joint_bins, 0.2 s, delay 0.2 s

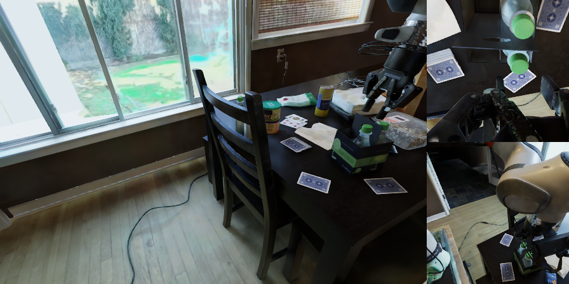R joints -18 -5 -18 -139 18 129 -120, 396 -227 208, 8 25 -97, -95 30 -1, 47. Camera 109 399 485, 77 -34 -54, -44 -89 -7

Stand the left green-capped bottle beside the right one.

129 137 128 125 137 139 121 135
